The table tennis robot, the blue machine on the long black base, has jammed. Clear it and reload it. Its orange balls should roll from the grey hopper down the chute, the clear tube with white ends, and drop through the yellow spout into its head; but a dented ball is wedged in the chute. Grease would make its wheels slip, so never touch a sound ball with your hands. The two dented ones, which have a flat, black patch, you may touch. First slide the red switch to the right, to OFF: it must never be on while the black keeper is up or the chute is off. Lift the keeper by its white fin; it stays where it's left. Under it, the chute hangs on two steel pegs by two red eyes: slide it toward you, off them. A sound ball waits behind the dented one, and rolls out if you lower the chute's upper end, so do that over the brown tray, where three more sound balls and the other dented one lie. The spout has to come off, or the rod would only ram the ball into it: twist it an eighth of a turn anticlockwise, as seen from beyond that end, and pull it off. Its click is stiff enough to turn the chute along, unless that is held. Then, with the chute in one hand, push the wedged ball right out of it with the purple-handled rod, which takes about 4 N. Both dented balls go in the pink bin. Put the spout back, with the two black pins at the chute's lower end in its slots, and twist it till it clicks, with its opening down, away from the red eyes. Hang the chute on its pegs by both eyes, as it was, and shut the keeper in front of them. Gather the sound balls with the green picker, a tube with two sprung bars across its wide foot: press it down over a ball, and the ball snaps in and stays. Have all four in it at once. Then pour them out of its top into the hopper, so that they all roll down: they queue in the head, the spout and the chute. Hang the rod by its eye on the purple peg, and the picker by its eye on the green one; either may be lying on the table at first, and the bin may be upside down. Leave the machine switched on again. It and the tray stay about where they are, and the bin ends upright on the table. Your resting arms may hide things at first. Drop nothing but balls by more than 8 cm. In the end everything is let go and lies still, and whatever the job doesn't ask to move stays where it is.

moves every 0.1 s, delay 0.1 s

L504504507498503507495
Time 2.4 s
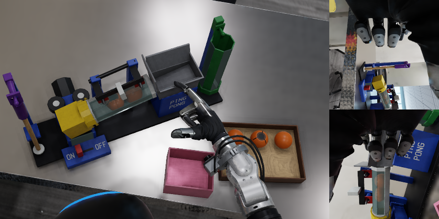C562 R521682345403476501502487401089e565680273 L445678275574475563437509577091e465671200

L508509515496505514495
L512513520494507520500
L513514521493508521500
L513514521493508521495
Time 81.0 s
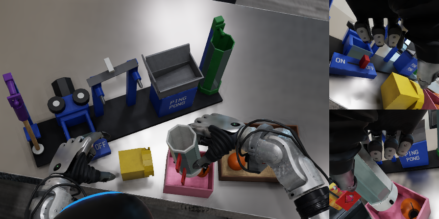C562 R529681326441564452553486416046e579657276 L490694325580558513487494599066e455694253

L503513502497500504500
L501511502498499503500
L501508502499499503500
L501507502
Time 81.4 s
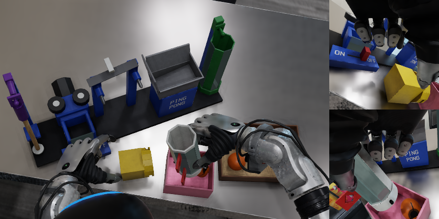C562 R529681326441564452553486416046e579657276 L492699325578562510489497599066e456693255

L501507503499500502500
L501507503
L500505502
L499502501
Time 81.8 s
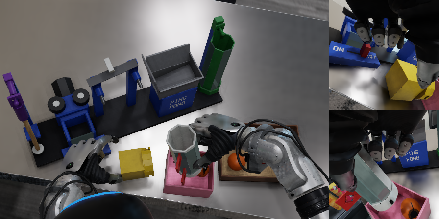C562 R529681326441564452553486416046e579657276 L493701325577564509490498600066e456693255

L498500501
L498500501
L498500501
L498499501
L498499501
L498500501
L497500501
L497500501
L497499501
L497499501
L497499500
L497499501
L497499501
L497500501
L497500501
L497500501
L497500501
L497500501
L498500501
L498500500
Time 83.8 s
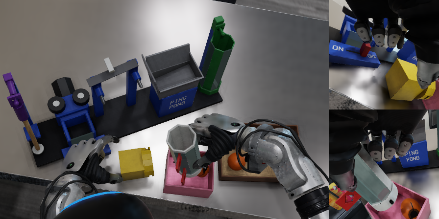C562 R529681326441564452553486416046e579657276 L493701325577564509490498599066e456694255

hold
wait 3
L504507501500498500500
L507513502499496500500
L508515501499496500500
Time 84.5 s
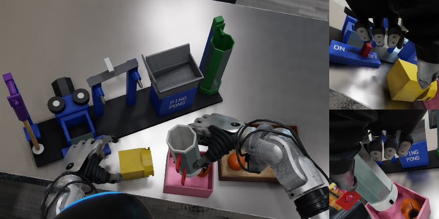C562 R529681326441564452553486416046e579657276 L493703326577563511487498599066e457694255

L508514501
L508511501
L509510500
L507507499
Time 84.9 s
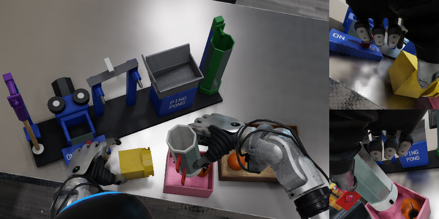C562 R529681326441564452553486416046e579657276 L495707326576563513484499599066e459695254

L506506500
L507506500
L508507500
L509507500
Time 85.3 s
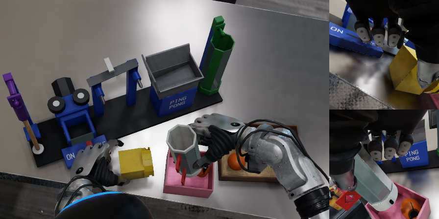C562 R529681326441564452553486416046e579657276 L496709327576563513484499599066e460695254

L507505499
L505503499
L504501499
L504501499
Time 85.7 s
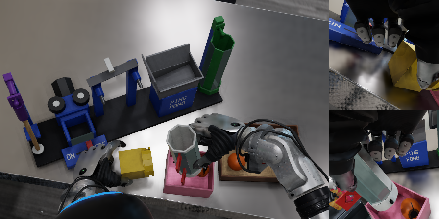C562 R529681326441564452553486416046e579657276 L497710327576564513485499599067e461695254

L504500499
L503500499
L503500499
L503500499
L503500499
L503500499
L503500499
L502500500
hold
L501500500500500500460
L501500500500500500460
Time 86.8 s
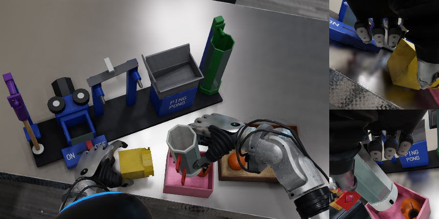C562 R529681326441564452553486416046e579657276 L498710327576564512485499599048e461695254

L501500500500500500460
L500500500500500500460
L500500500500500500460
L500500500500500500460
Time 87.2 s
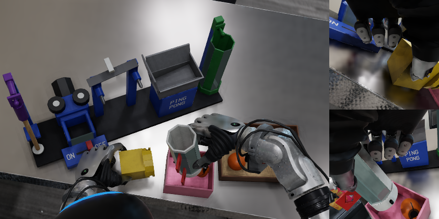C562 R529681326441564452553486416046e579657276 L498710326576564512485499599048e461695254

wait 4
R497494500496504507490 L500491500
R494487501493509513490 L499483500
R491482502491512518490 L498476500500500499490
R491480503491513519490 L498474500
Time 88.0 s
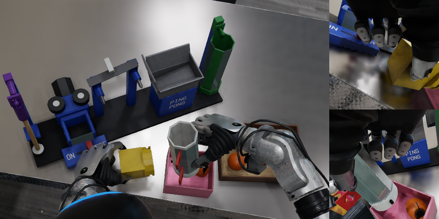C562 R528678326430554453548486413046e579658275 L498706326576563512486499599048e461694255

R491482503491513519490 L492476500497501496490
R491484502490513518490 L485479499495501495490
R491488502490513518490 L481481498494501492490
R491491502491513518490 L482483497493501491490
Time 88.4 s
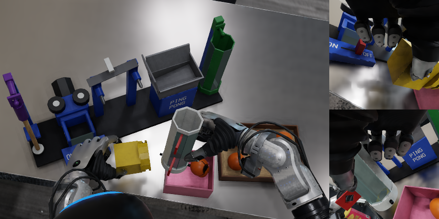C562 R525673327414533461537485408046e578661272 L494699326579561508487504599048e459693258

R491495502491513519490 L481485497493502491490
R490499501490512518490 L480487497492502491490
R490503501490512518490 L480488497492502490490
R490505500490512518490 L480489498493502490490
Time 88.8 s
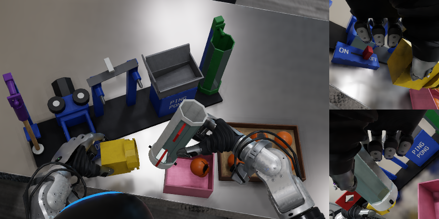C562 R522673328404509473525483405046e576666268 L488695325585553501490514598048e455692259

R490506500490512518490 L481491498493502490490
R489506499490511518490 L482493498493502490490
R489506499489511518490 L483494498492502490490
R488505499490510518490 L484495498492502490490
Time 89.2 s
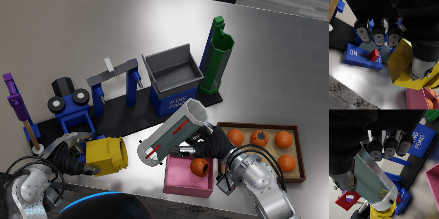C562 R519675329402486490513476404046e573672265 L482693324590544495494524597048e452691260

R488505499490510518490 L485497498492502490490
R487505498491510517490 L487498499493502490490
R490503497494506512490 L491498500496502493490
R490502497494505511490 L495496500497501495490
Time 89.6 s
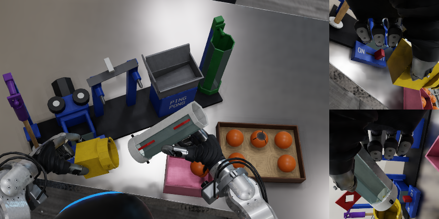C562 R516677329406468506505468405046e568677261 L478693323593534490498533594048e450690261

R489501497494506513490 L499495501497501496490
R489501497494506513490 L500495501498501496490
R489501497494506513490 L501495501498501496490
R488501497494507514490 L502494501498501496490
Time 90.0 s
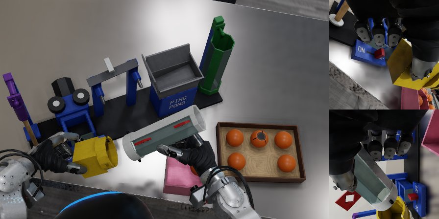C562 R515679330411457517500462408046e564681259 L478692323594531488500536593048e450689262

R489500497495505513490 L502494501498501496490
R490498496498501507490 L501496501499500497490
R493497495500499503490 L500497500
R494497495 L500496500
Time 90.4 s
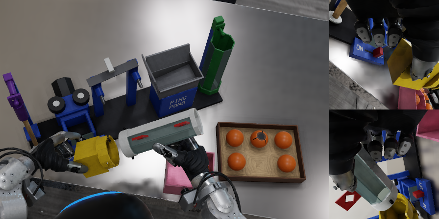C562 R513680330417450525498458409046e561683257 L479692323595529487501537593048e450689262

R494496495 L499496500
R494496495 L499497501
R494497495 L499497501
R494497495 L499497500
